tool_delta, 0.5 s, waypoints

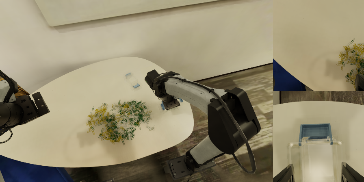R 187 620 340, 46 85 25, 26 14 -96, 57. L -342 399 170, -26 88 39, 84 1 54, 98. Camera 701, 0 84 54, 100 0 0

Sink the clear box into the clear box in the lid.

R500493506486487499495 L500500501500499500501
